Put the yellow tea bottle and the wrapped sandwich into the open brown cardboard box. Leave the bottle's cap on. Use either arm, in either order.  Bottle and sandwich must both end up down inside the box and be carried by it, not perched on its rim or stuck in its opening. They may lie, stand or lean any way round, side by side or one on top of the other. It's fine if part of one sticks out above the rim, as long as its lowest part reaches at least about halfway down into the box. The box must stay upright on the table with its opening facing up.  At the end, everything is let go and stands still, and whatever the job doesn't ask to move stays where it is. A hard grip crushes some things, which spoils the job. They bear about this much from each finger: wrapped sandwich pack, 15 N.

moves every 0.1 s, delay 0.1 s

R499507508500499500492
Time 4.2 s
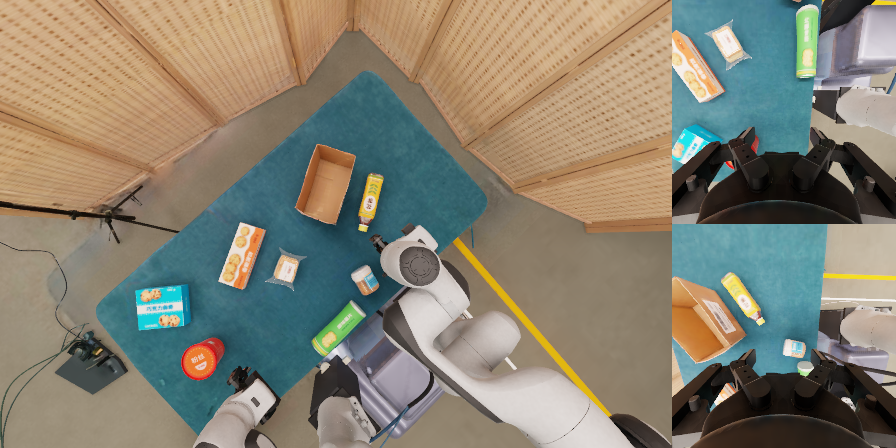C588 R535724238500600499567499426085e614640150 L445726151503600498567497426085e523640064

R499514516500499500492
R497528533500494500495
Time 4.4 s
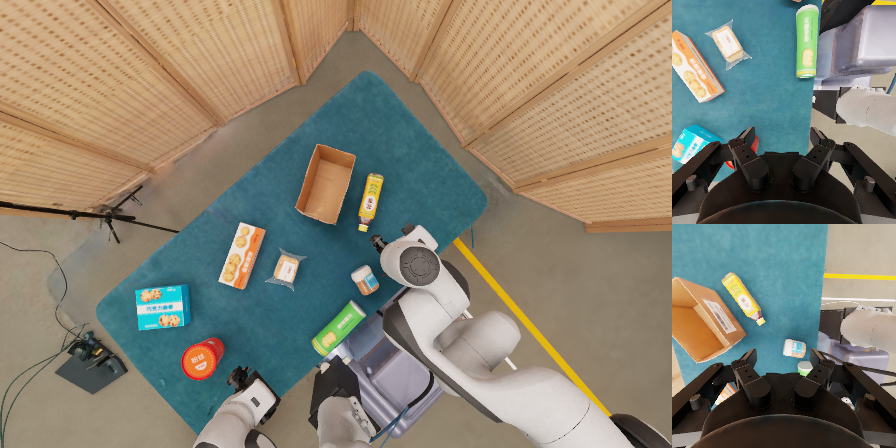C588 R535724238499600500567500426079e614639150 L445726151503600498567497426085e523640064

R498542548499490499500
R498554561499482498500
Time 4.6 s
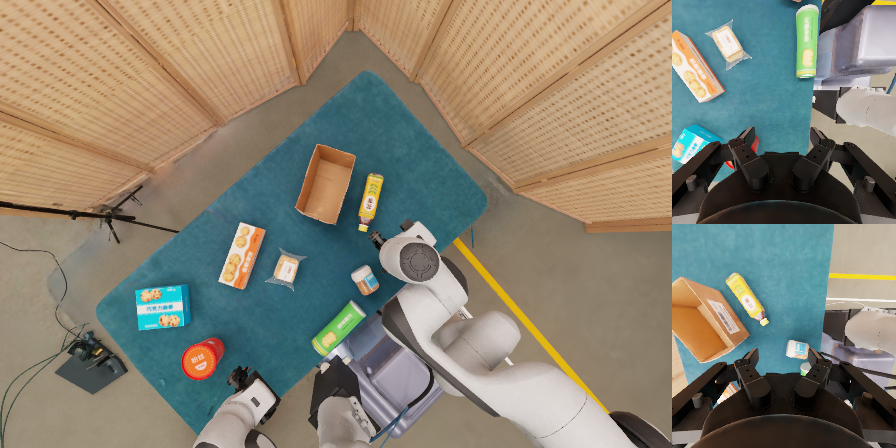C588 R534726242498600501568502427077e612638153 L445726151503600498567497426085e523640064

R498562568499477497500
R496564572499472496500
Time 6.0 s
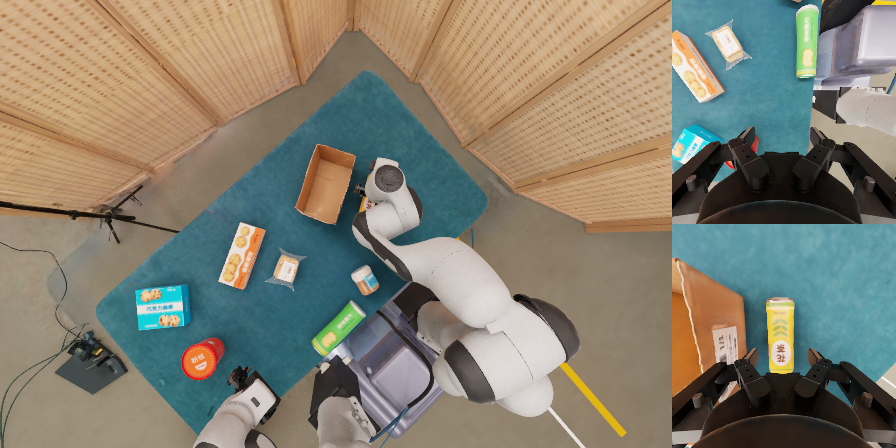C588 R532772286501600501597499474077e572638203 L445726151503600498567497426085e523640064

R498504503
R499504503
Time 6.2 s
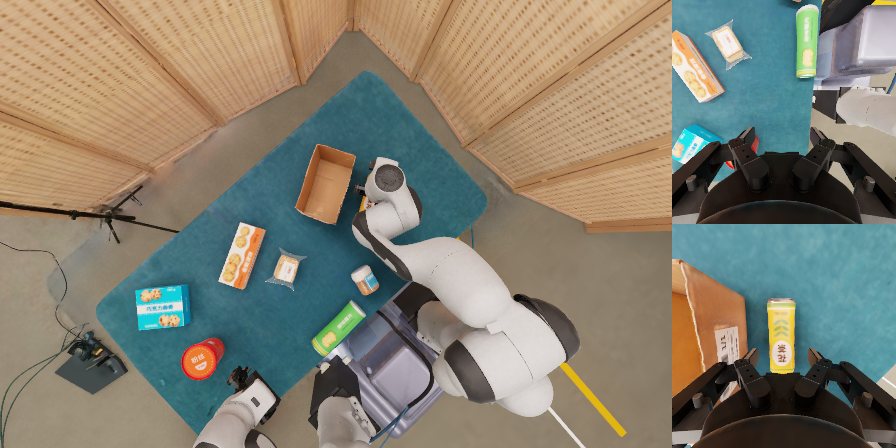C588 R532772287501600501597499474077e572638203 L445726151503600498567497426085e523640064

R500504503
R500503503
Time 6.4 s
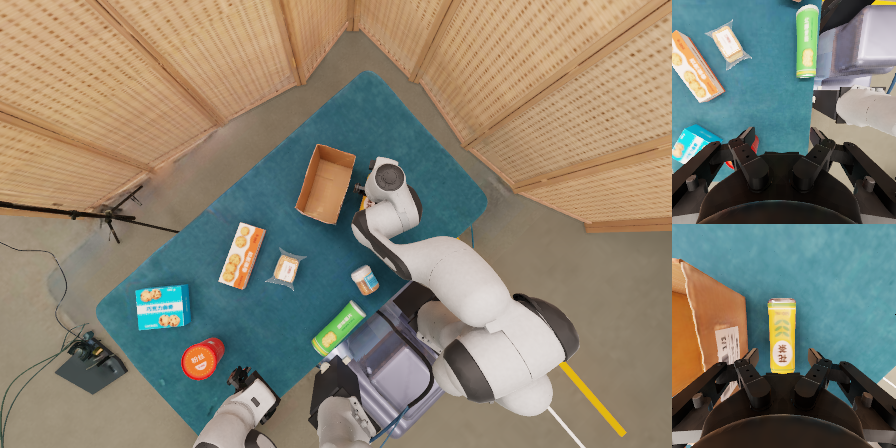C588 R531772287500600500597500475077e572639203 L445726151503600498567497426085e523640064

R500502502
hold
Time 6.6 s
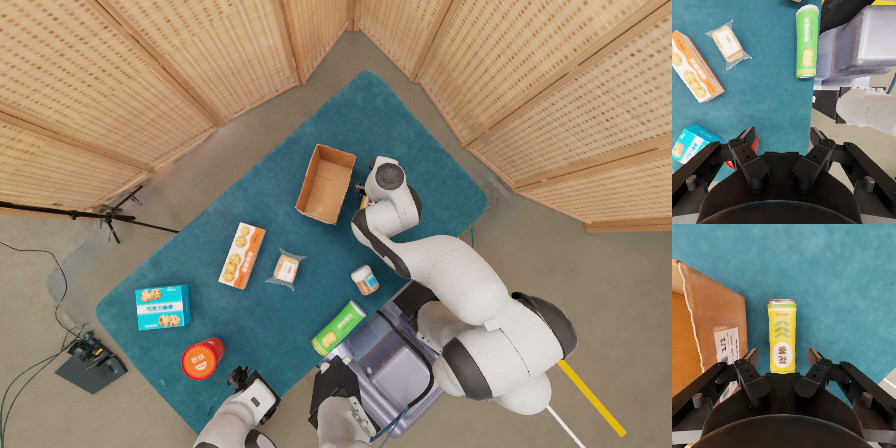C588 R531773287500600500597500475077e572639204 L445726151503600498567497426085e523640064

hold
hold
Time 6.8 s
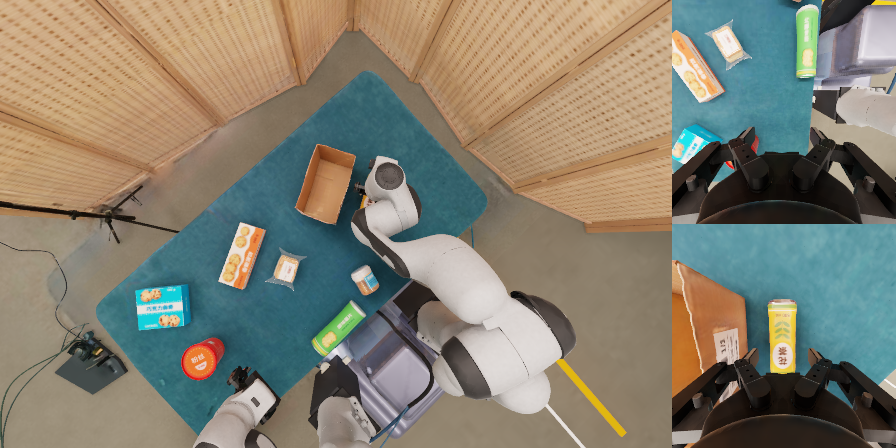C588 R531773288500600500597500475077e571639204 L445726151503600498567497426085e523640064

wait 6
R500511500
R500523500
R500537500
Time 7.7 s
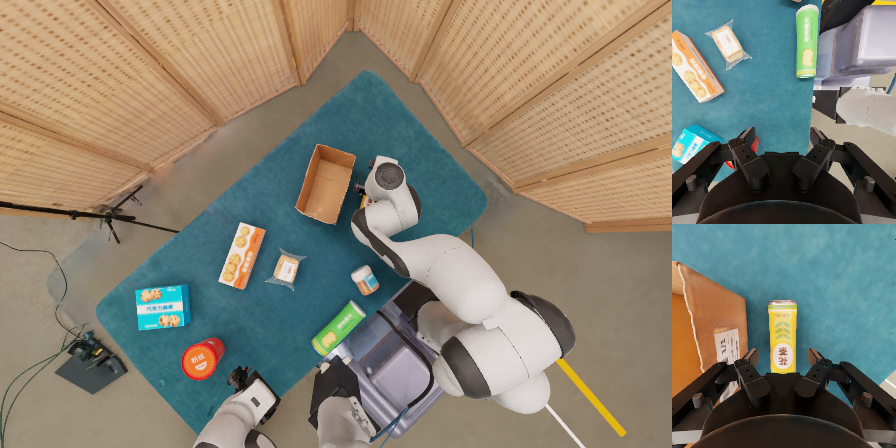C588 R531774288500600500597500475077e571639204 L445726151503600498567497426085e523640064

R500548499499499499500
R500545498
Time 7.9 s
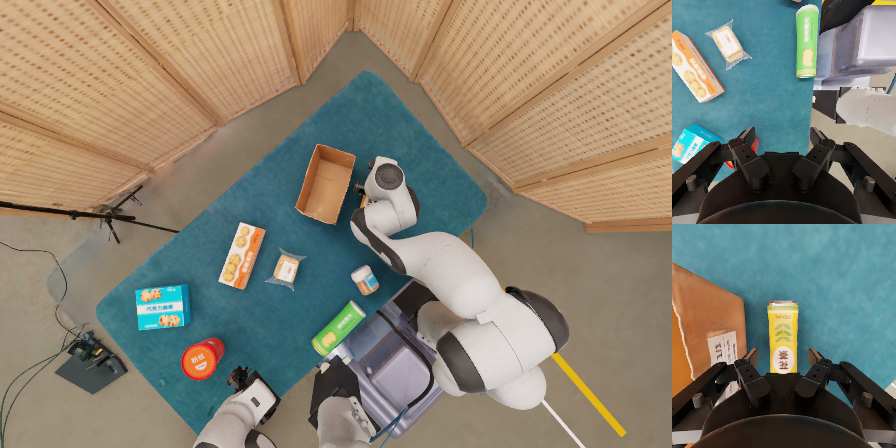C588 R531778288500600501597500475077e569641207 L445726151503600498567497426085e523640064

R499538498
R499524500500499500460
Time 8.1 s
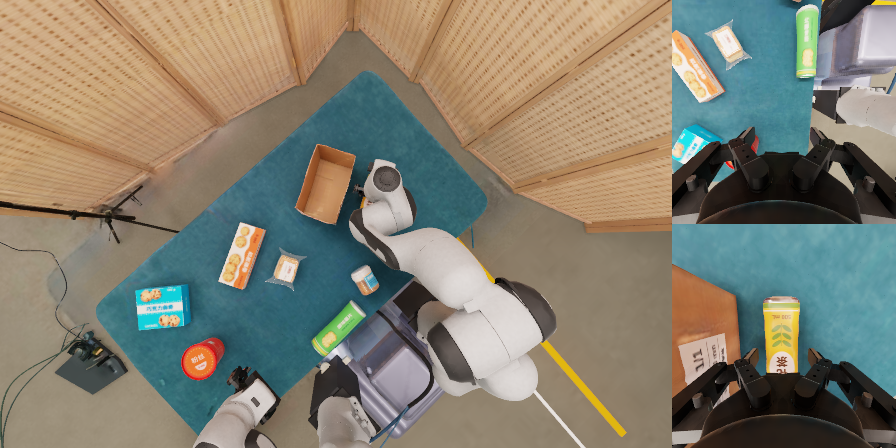C588 R532785288501600500597499475077e566643210 L445726151503600498567497426085e523640064

R498513501500499501460
R497505502500500501462
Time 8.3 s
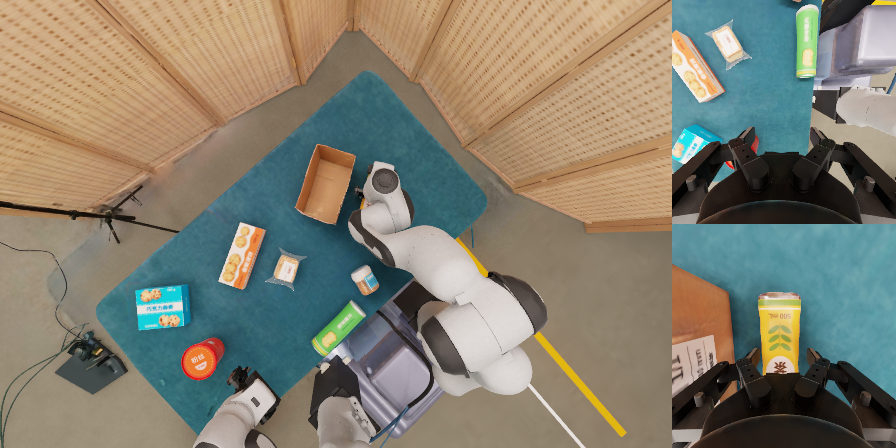C588 R532789287501600500597499475069e564645212 L445726151503600498567497426085e523640064

R497501502500500501471
R498501501499500500480
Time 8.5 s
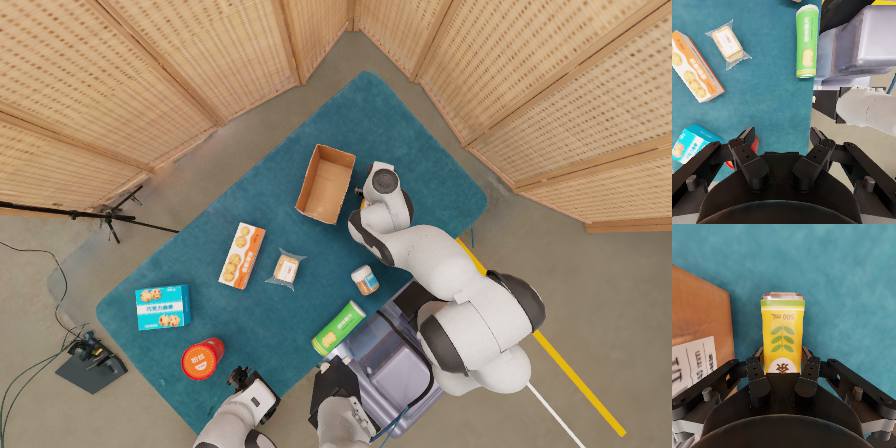C588 R532789288501600500597499475051e564645212 L445726151503600498567497426085e523640064

R500501500499500500487
R501492497499500500489
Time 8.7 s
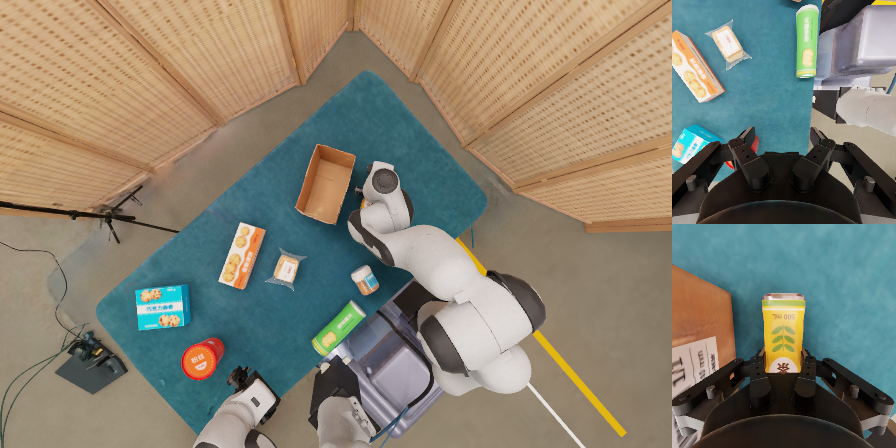C588 R531789288501600501597500475046e564645212 L445726151503600498567497426085e523640064

R501482495499500500489
R500460496499500500489
R498437496
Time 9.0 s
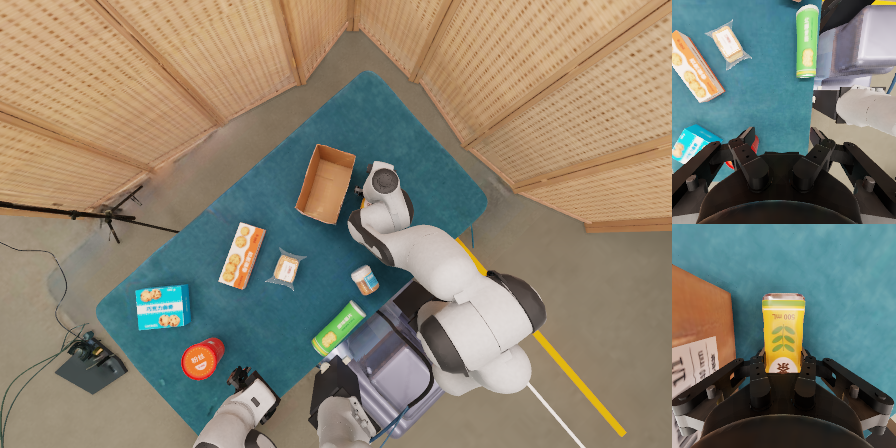C588 R531789288501600500597500475046e564645212 L445726151503600498567497426085e523640064

R490413500
R483398503
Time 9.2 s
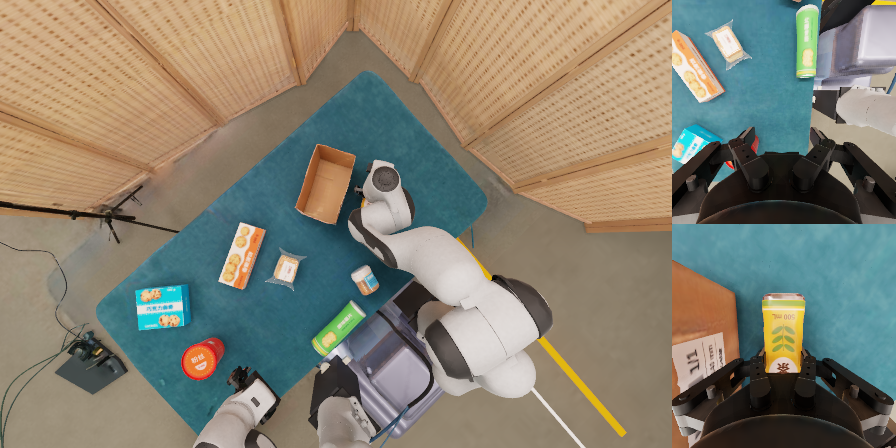C588 R531783288500600499597500476046e567643209 L445726151503600498567497426085e523640064

R468397508501503499490
R458404512501504499490
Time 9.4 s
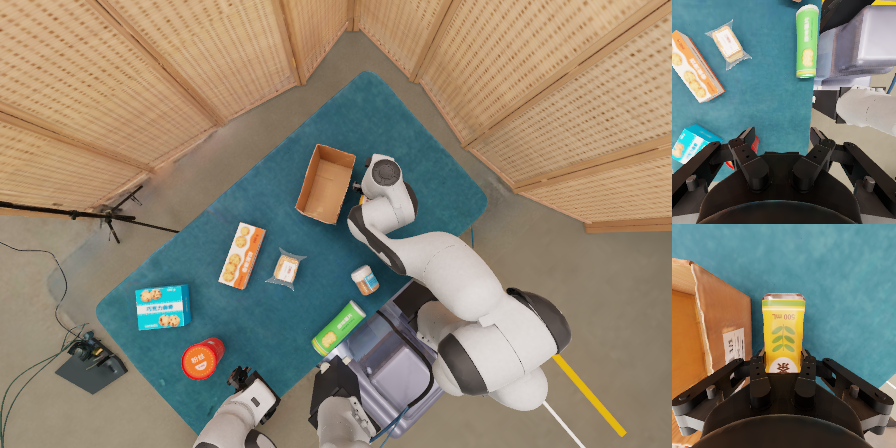C588 R527769289499600499597501476046e571639204 L445726151503600498567497426085e523640064

R443424517501505498490
R431442523501505497490
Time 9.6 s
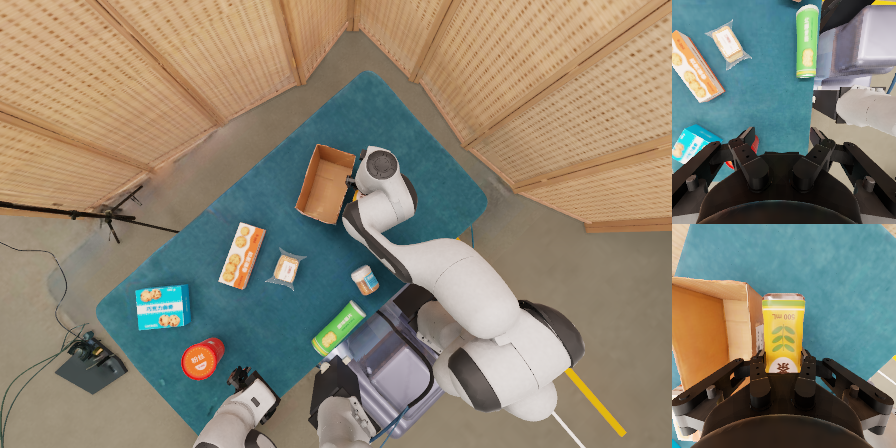C588 R521756291497600499597502475046e573637200 L445726151503600498567497426085e523640064

R428463525501505496490
R427478527500504495490
